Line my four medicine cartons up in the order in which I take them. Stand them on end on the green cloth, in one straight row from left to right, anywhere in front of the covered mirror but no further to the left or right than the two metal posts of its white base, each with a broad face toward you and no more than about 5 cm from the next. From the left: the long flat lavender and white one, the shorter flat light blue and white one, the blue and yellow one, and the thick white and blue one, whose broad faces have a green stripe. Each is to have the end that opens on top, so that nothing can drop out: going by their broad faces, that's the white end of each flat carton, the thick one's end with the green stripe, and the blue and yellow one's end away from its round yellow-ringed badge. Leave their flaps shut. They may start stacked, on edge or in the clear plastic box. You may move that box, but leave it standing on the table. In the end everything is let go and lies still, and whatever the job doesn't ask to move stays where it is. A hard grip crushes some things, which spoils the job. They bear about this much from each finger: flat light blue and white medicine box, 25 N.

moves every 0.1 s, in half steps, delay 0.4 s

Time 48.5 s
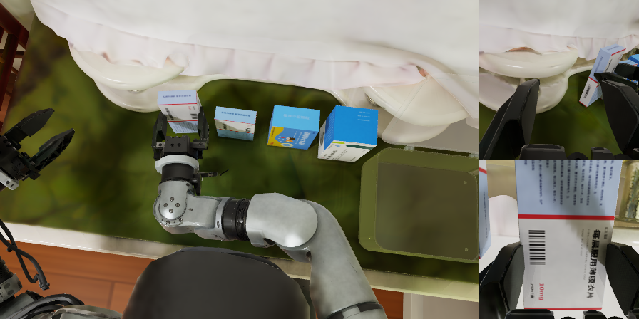C576 R476649310501524597400503500054e517619257 L433632299570510570571478433050e424632226

R490494498
R490494498
R490492498
R492494498
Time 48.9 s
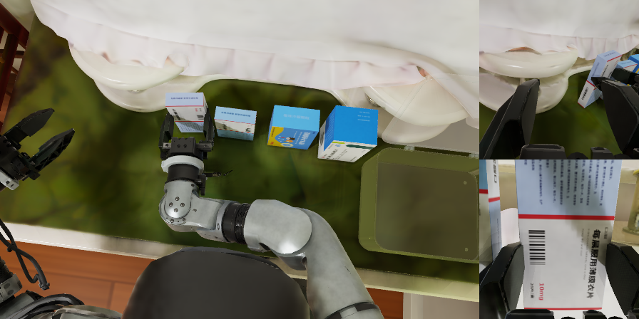C576 R476652311501522597400504500054e516622255 L433632299570510570571478433050e424632226

R494496498
R496496500
hold
hold
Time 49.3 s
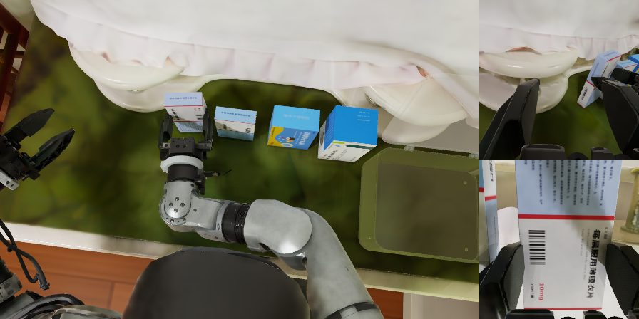C576 R476651311500522598400503499054e516622255 L433632299570510570571478433050e424632226

hold
R494500498
R490500498502500502500
R488502501
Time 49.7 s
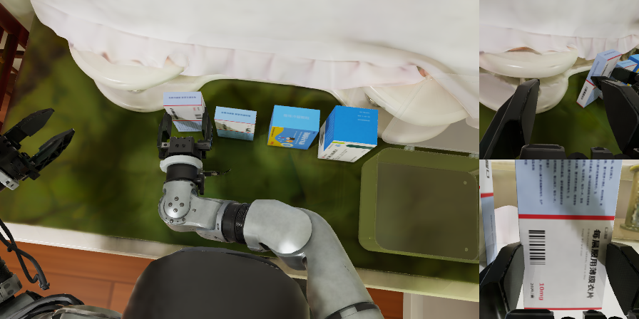C576 R476651311500522598400503499055e515622255 L433632299570510570571478433050e424632226

R498506502
R504510502
R506512502
R502512500
R502514500
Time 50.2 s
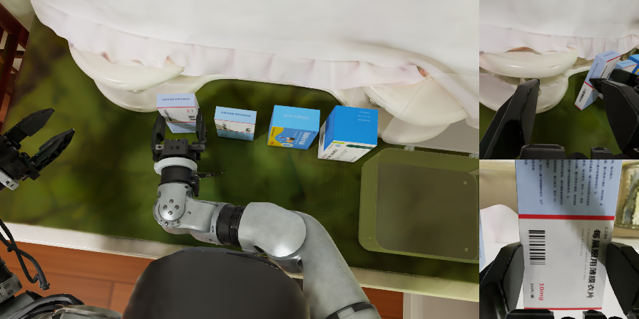C576 R473651310498521598400501498055e514622254 L433632299570510570571478433050e424632226

R504514500
R500500500500500500500
hold
hold
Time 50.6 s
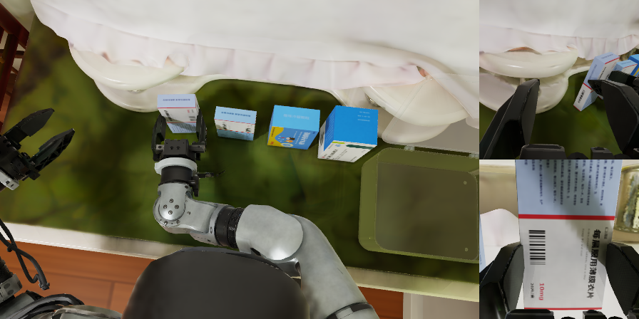C576 R473652310499521598400501499055e513623253 L433632299570510570571478433050e424632226

R502504500
R504504502
R504504502
R504504502500502500523
